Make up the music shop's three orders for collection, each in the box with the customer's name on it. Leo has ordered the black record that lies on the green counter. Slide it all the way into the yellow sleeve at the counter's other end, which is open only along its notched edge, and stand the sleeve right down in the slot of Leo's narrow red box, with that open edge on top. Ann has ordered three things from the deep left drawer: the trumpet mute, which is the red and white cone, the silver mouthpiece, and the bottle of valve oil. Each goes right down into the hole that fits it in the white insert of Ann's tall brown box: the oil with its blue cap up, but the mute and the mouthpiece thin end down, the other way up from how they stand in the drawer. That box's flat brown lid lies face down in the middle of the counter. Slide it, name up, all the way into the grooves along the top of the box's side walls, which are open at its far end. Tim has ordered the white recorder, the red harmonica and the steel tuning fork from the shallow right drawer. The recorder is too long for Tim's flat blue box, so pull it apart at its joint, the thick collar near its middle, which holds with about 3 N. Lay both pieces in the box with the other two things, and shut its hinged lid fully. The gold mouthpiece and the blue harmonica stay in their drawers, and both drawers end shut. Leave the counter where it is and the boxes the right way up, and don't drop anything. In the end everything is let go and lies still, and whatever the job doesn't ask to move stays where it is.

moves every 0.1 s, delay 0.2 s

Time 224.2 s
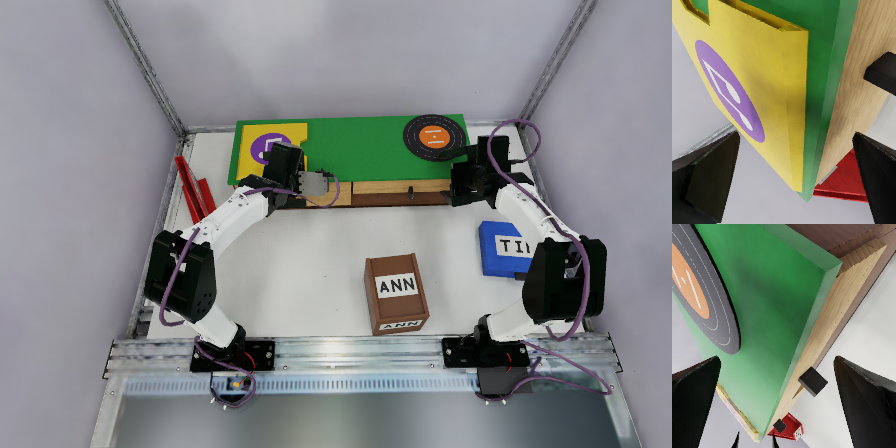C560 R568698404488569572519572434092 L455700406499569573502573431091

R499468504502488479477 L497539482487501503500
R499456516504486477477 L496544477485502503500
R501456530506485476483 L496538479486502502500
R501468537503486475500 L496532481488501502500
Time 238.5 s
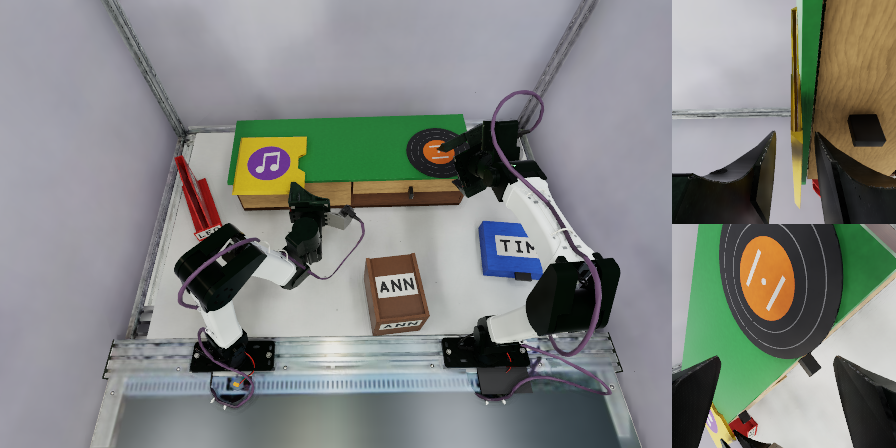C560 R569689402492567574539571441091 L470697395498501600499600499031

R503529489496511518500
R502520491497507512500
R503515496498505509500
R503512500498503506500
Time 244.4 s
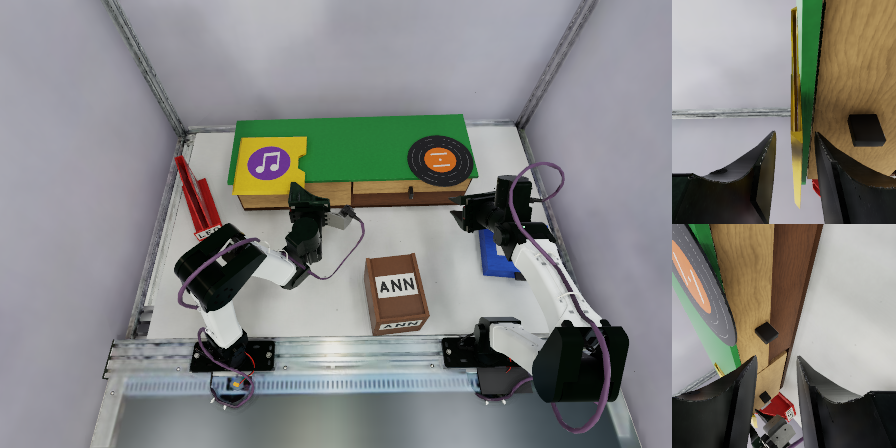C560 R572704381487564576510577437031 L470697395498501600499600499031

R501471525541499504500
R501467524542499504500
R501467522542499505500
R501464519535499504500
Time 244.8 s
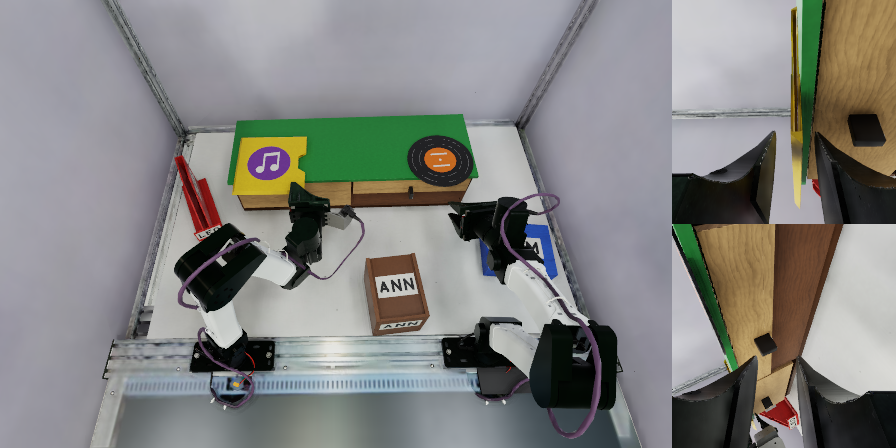C560 R573708385485544589507590457031 L470697395498501600499600499031

R501461516536499504500
R500457515539499504500
R500462511533499503500
R500463505526500502500
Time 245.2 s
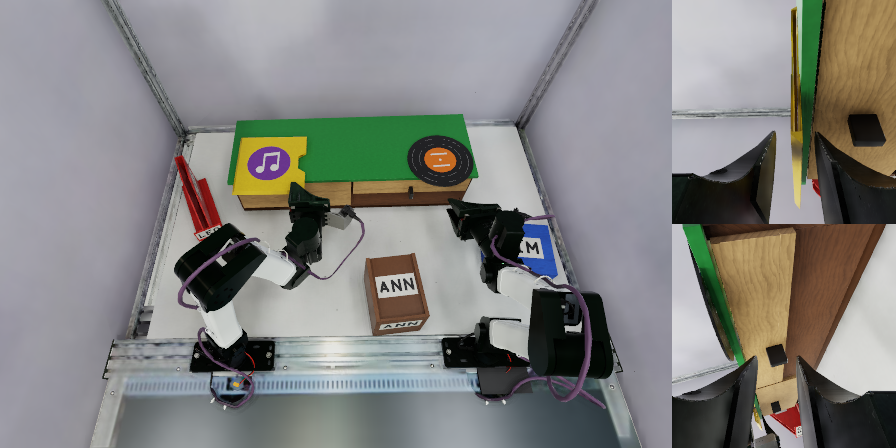C560 R573709390484524596503597476031 L470697395498501600499600499031

R500453503524500501500
R500455501521500501500
R500468499515500501500
R500475499512499501500
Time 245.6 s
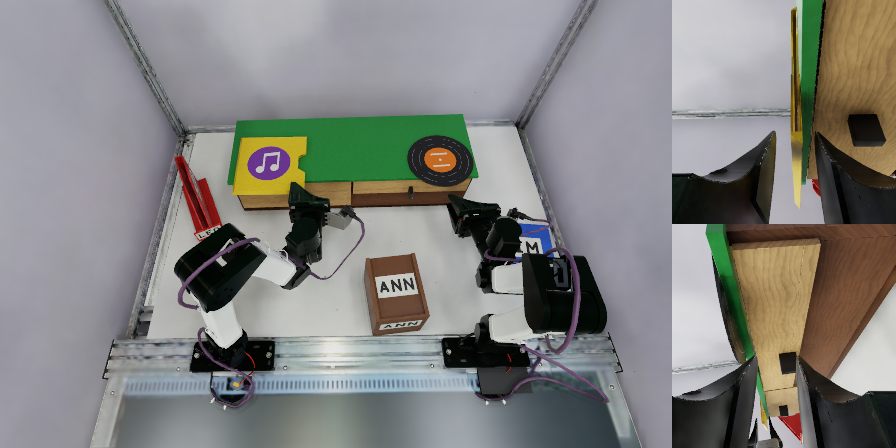C560 R573706391484511598502599489031 L470697395498501600499600499031

R500481498509499501500
R500486499506499501500
R499492499503500500500
R499497499
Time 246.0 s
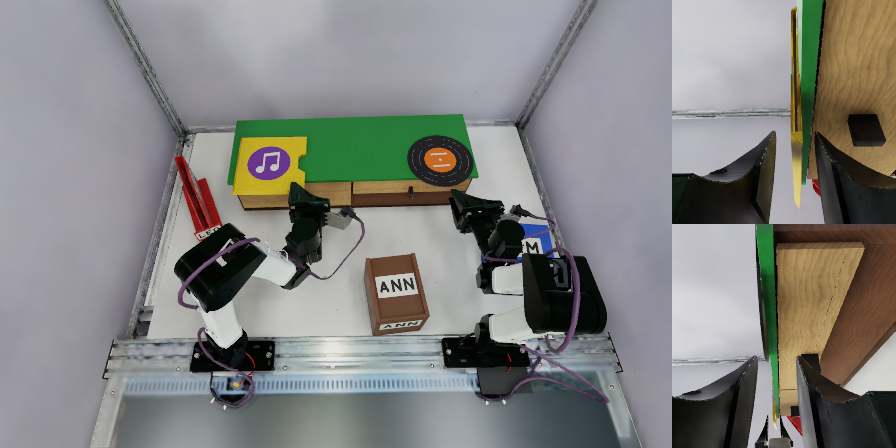C560 R574700391483503599501600498031 L470697395498501600499600499031

hold
hold
hold
hold
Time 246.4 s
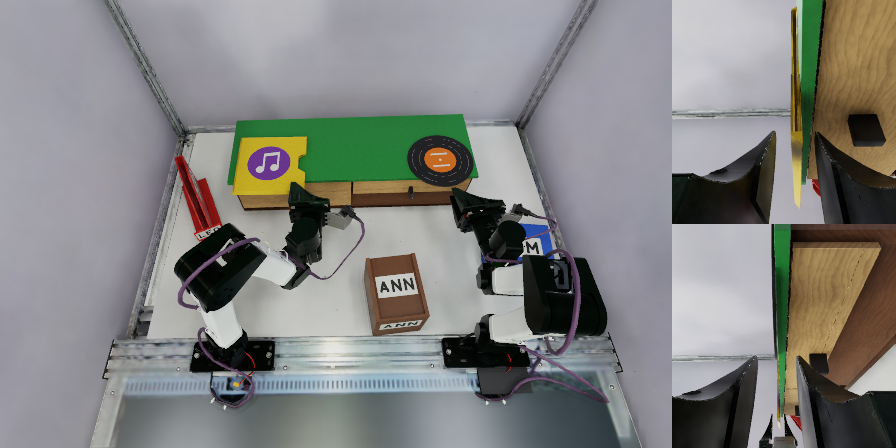C560 R573699391483501599501600499031 L470697395498501600499600499031

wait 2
R500502500
R500502501
R500503501
R500503501
R500503501
R500502501
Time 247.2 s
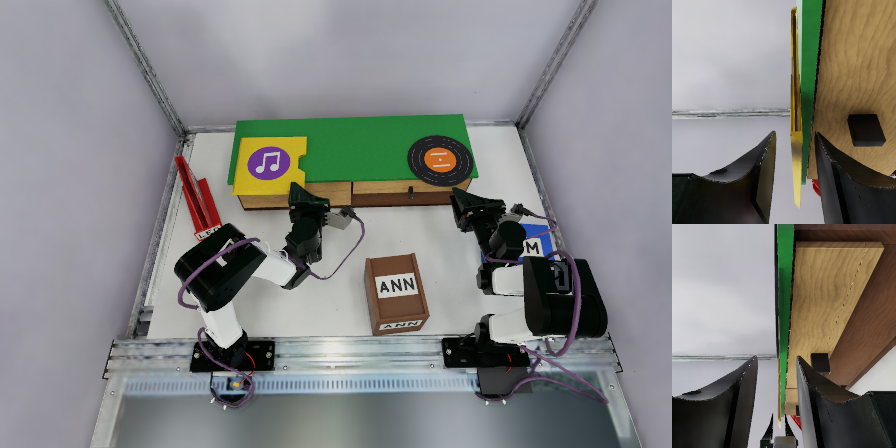C560 R573699391483501599501600499031 L470697395498501600499600499031

hold
hold
hold
hold
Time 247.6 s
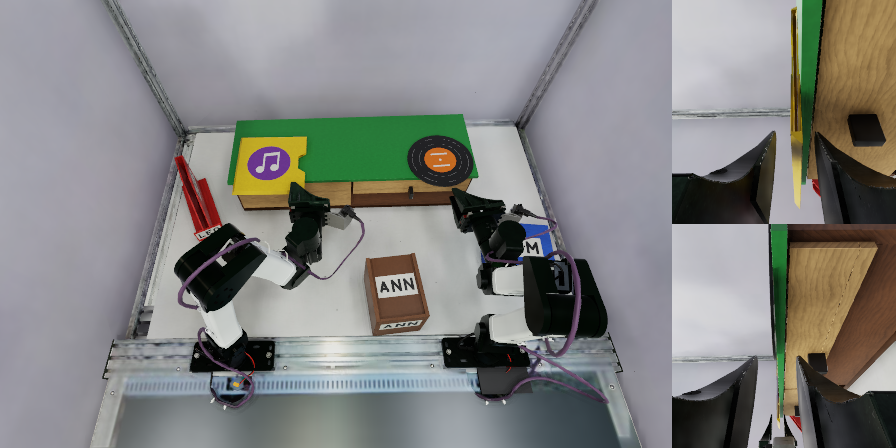C560 R574700391484502599501600498031 L470697395498501600499600499031

hold
R499499506
R498499511501499500500
R498498515
R498495514
R498489513505499500500
R499488513505500500500
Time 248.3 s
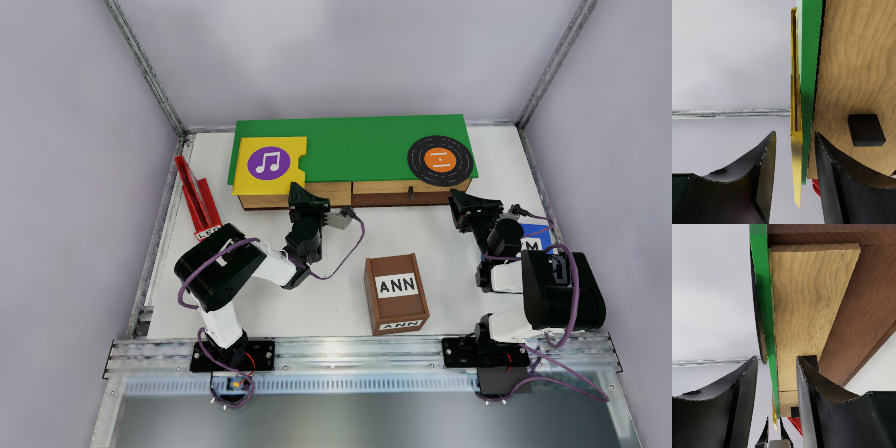C560 R573702393483505598500600495031 L470697395498501600499600499031

R499489514505500500500
R499488515505500500500
R499487514505500500500
R499488512505500500500
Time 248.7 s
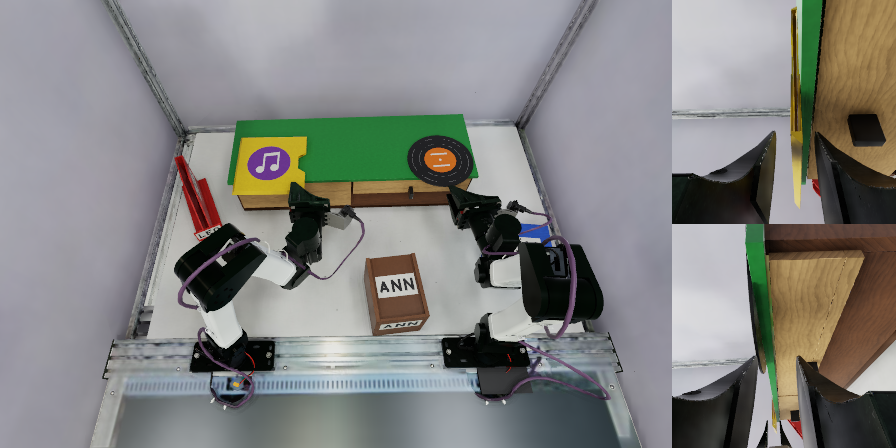C560 R573702396483505598500600495031 L470697395498501600499600499031

R499489509505500500500
R500490507504500500500
R500490506504500500500
R500488505505500500500
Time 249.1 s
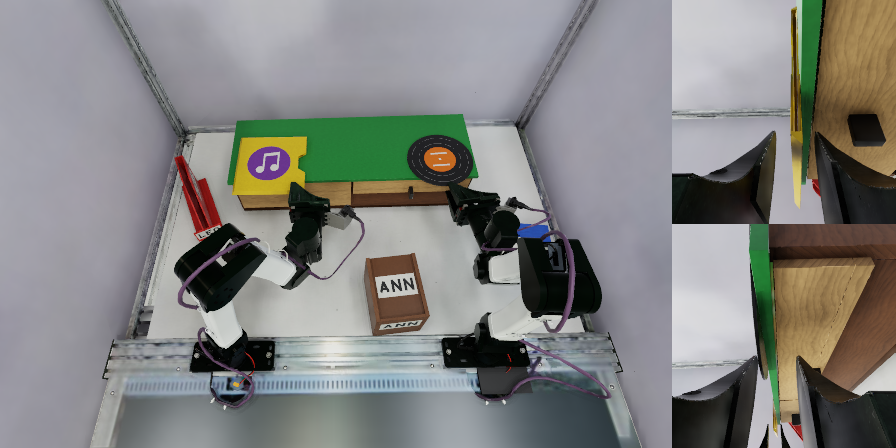C560 R572702398483505598500600495031 L470697395498501600499600499031

R500488505505500500500
R500490504504500500500
R500493503
R500497501
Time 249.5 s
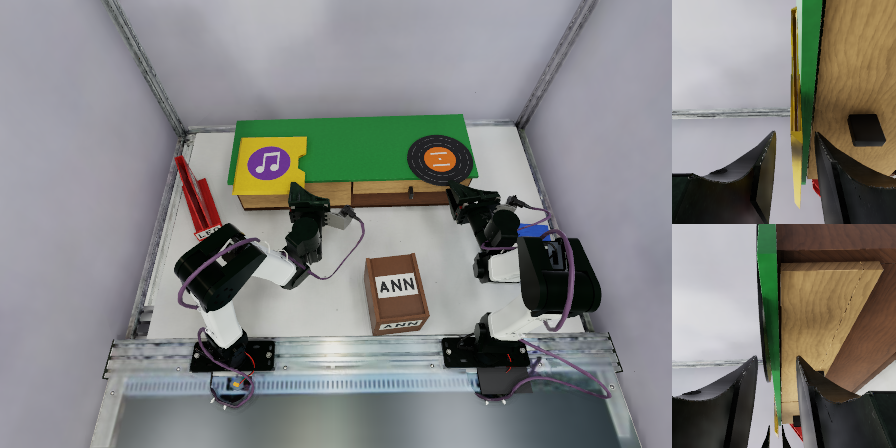C560 R572700399483502599501600498031 L470697395498501600499600499031

hold
hold
hold
hold
